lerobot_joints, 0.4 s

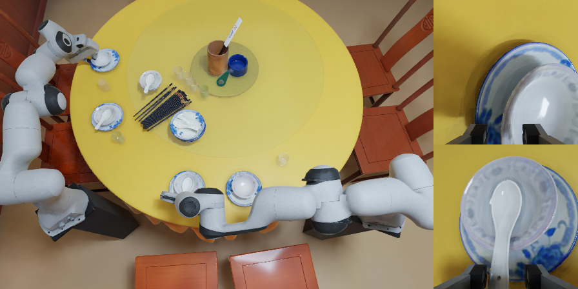R joints 32 72 -20 -51 3 132 154, 15 157 63, 27 21 -94, -20 -94 -27, 33. L joints 56 74 1 -44 -27 116 57, 794 717 46, 7 -39 -92, 13 -91 39, 30. Camera -225 -5 1264, 39 2 -92, 1 -100 -1
{"right_j1.pos": 31.9, "right_j2.pos": 71.8, "right_j3.pos": -19.7, "right_j4.pos": -50.8, "right_j5.pos": 2.6, "right_j6.pos": 132.2, "right_j7.pos": 154.3, "right_grip.pos": 43, "left_j1.pos": 55.6, "left_j2.pos": 74.0, "left_j3.pos": 1.2, "left_j4.pos": -44.0, "left_j5.pos": -27.1, "left_j6.pos": 115.9, "left_j7.pos": 57.3, "left_grip.pos": 38}

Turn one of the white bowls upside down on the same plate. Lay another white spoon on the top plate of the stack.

{"right_j1.pos": 33.7, "right_j2.pos": 75.3, "right_j3.pos": -24.4, "right_j4.pos": -47.5, "right_j5.pos": 7.4, "right_j6.pos": 132.6, "right_j7.pos": 152.9, "right_grip.pos": 46, "left_j1.pos": 55.5, "left_j2.pos": 77.5, "left_j3.pos": 0.2, "left_j4.pos": -39.3, "left_j5.pos": -25.6, "left_j6.pos": 114.9, "left_j7.pos": 54.6, "left_grip.pos": 30}
